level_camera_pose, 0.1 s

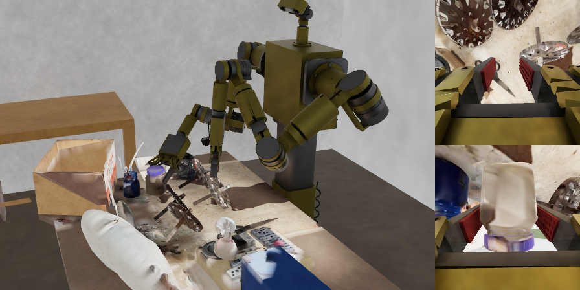R -230 777 1749, -40 57 -72, 87 -1 -50, 66. L -9 671 1581, -7 100 1, 10 0 100, 38. Camera 862, 0 34 94, 100 0 0
R442694687460557428587499450066 L498668645493600501510500600038

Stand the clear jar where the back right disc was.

R442697681469556423593499462026
